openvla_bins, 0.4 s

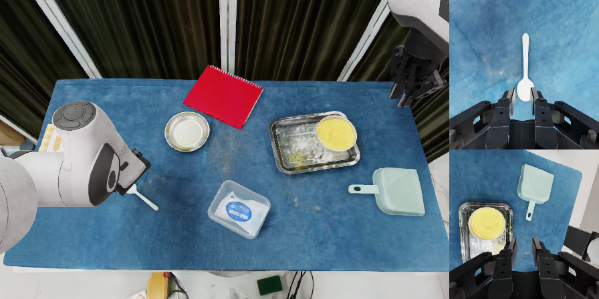R 370 -114 610, 6 63 77, 20 75 -63, 22. L -258 82 783, -3 43 90, -60 71 -36, 22. Camera 842, 0 -39 -92

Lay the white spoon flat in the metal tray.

128 128 128 128 128 128 66 134 151 156 128 128 128 65
